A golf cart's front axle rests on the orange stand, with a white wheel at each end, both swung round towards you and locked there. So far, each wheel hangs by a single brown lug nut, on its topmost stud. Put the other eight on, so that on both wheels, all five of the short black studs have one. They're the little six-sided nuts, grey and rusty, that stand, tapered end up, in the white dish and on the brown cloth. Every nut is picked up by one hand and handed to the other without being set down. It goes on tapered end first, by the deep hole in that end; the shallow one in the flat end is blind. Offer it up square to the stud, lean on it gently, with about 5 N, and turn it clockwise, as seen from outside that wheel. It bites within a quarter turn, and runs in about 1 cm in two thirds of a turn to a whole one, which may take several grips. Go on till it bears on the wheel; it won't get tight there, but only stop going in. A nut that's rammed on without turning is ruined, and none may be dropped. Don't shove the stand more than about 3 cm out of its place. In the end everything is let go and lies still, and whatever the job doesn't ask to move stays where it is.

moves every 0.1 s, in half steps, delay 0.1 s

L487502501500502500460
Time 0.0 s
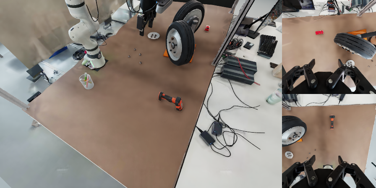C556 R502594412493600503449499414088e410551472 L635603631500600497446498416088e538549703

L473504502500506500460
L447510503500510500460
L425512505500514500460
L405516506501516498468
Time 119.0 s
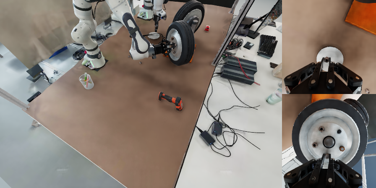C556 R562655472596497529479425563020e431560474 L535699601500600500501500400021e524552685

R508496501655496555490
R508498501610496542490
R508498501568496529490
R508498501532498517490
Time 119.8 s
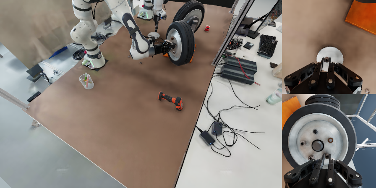C556 R562654473596497529499400494020e430560473 L535699601500600500501500400021e524552685

hold
hold
hold
hold
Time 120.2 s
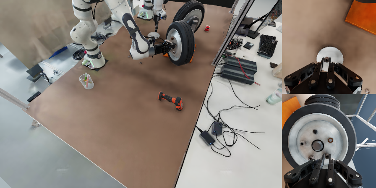C556 R562654473596497529499400494020e430560472 L535699601500600500501500400021e524552685

hold
R500500500502500501490e498500499
R500500500507500503490e499500502
R500500500519498507490e499498502
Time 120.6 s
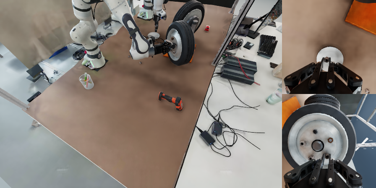C556 R562654473596497529499400494020e430560472 L535699601500600500501500400021e524552685

R502500501533498513490e499498502
R502500501547498517490e499498502
R503500499558498521490e499498504
R504500500566496524490e499498504
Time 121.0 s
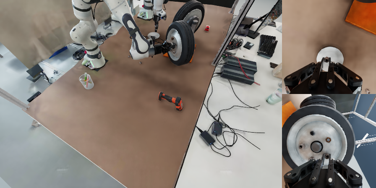C556 R562654473596497529503402479020e430560472 L535699601500600500501500400021e524552685

R504500500570496525490e499498504
R506500500569496527490e499498504
R506500500569496527490e498498506
R506500500567496527490e498498506
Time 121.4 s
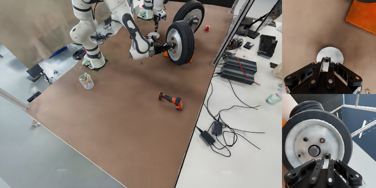C556 R562654472596497529513415448020e430560472 L535699601500600500501500400021e524552685

R508500501561496526490e498498506
R508500501553496523490e498498506
R508500501541496521490e498498506
R508500501528496515490e498498506
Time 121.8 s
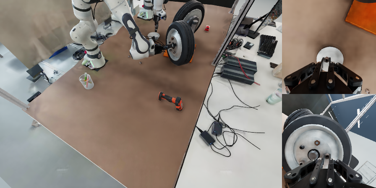C556 R563654472596497528520436426020e430560472 L535699601500600500501500400021e524552685

R508500501516496513490e498498506
R508500501509496510490
R508500501503496508490
R508500501502498507490
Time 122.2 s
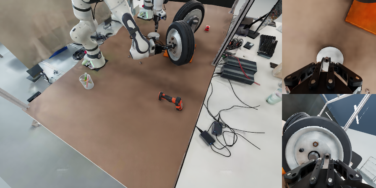C556 R563654472596497529522444420020e430559472 L535699601500600500501500400021e524552685

R508500501502498507490
R508500501502498507490
R508500501500498506490
R508500501500498506490
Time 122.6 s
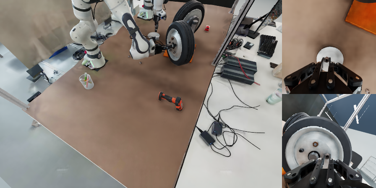C556 R563654472596497529523445420020e430559472 L535699601500600500501500400021e524552685

R508500501500498506490
R508500501500498506522
R508500501500498506522
R508500501500498506522
R505502504500496506513
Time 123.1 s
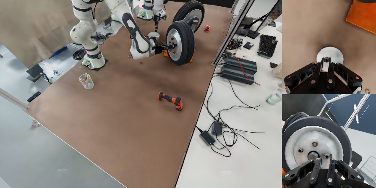C556 R563654472596498528523445420034e430559472 L535699601500600500501500400021e524552685

R502502507
R499502508
R498502506
R497500503
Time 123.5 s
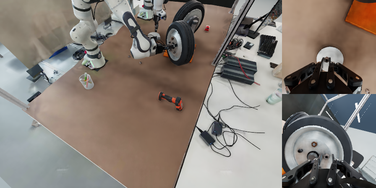C556 R564654472595500530525445420042e430559472 L535699601500600500501500400021e524552685

hold
R496498499
R496498499
hold
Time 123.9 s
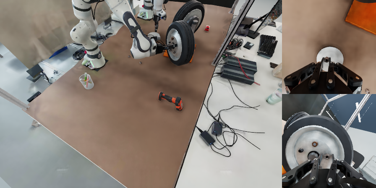C556 R564655472595501530526445420042e430559472 L535699601500600500501500400021e524552685

R490498498 L498490499493506506490
R484498498 L499480497486510514490
R471498493 L496464499479518522490
R459496490 L497450503470522527490
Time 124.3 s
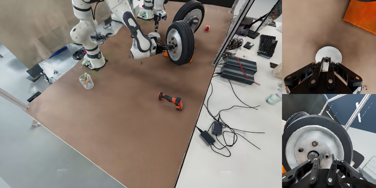C556 R564655472595501530526445420042e430559472 L535698599495600496499496400021e524552686

R454496491 L491432505465524529490
R455492493 L487420506462526530490
R465490497456500480500e476488490 L482412502461526528490
R473488498413500465500e481492493 L477408499460526529490
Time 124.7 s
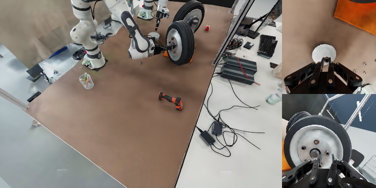C556 R560656470595503530526443422042e428558473 L535691596479596481491478403021e524550691

R481490499378498454500 L469408496460524529490
R484490502399498462500 L473432502470516522490
R485492505390498458500 L474432500470516522490
R487490506380498457500 L469432496464514525490
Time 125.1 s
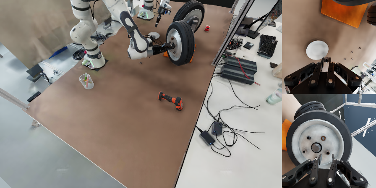C556 R559655470595503530516411458042e427558472 L533681592465587466486459410021e523548698

R487490506403498464500 L474444500473512519490
R487492506395498461500 L474438494468512522490
R488492504386498457500 L468432487463510522490
R488492504407500463500 L473444492469508518490
